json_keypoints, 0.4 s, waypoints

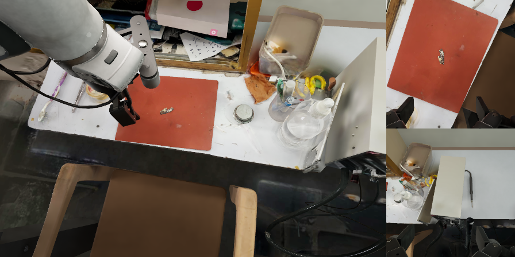R 343 -529 380, 47 0 -88, -2 -100 -2, 89. L 440 9 144, 0 0 -100, -92 -40 0, 89. Camera 269 -209 594, 27 15 -95, 17 -98 -10
{"right": {"points": [286.3, -529.9, 486.3, 343.9, -475.0, 381.3, 341.7, -583.9, 379.6]}, "left": {"points": [440.3, 9.0, 264.3, 390.3, -13.1, 144.4, 490.1, 30.5, 144.2]}}

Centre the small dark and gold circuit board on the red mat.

{"done": true}
